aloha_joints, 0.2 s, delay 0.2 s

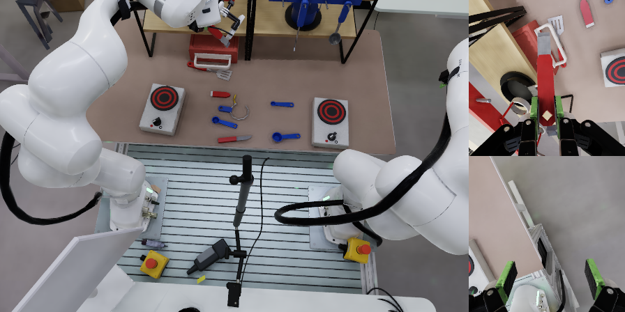R joints -23 -42 -19 -143 -9 116 -14, 296 -678 249, 24 -9 -97, -36 -93 0, 87. L joints -15 -19 -19 -116 7 115 81, 454 123 332, 34 1 -94, -84 46 -30, 22. Camera -303 9 1130, 36 1 -93, 4 -100 1
[-0.262, -0.323, -0.325, -2.028, 0.124, 2.002, 1.416, 0.25, -0.398, -0.727, -0.326, -2.496, -0.159, 2.025, -0.236, 1.00]

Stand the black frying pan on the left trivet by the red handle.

[-0.332, -0.318, -0.298, -2.052, 0.222, 2.096, 1.836, 0.00, -0.398, -0.727, -0.326, -2.496, -0.159, 2.025, -0.236, 1.00]
